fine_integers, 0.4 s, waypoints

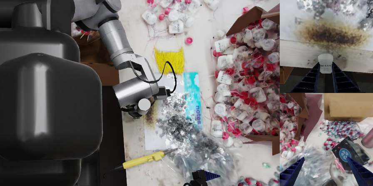R 449 -218 175, 82 13 -55, 16 -99 1, 103. L 191 91 27, -1 1 -100, 14 -99 -1, 28. Camera 207 -105 1261, 1 19 -98, 100 -5 0
44911,-21831,17498,-26978,-2289,-14500,10340,19112,9142,2653,-31260,-2230,127,2811

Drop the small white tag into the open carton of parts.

44911,-21831,17497,-26978,-2289,-14500,10340,18260,14974,4855,-31366,-2195,62,0
